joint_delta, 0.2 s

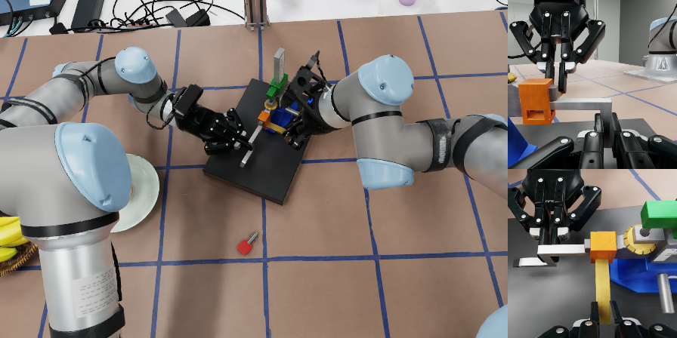R joints 96 -71 113 -151 -67 -50, 578 -70 108, 25 43 -87, 86 -51 0, 14. L joints -88 -149 -65 -146 31 179, 564 25 84, -49 -87 0, -87 49 -1, 10. Camera 171 -20 808, 41 4 -91, -2 -100 -5

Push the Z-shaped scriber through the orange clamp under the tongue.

R503504495500499503486 L500500500500500500490
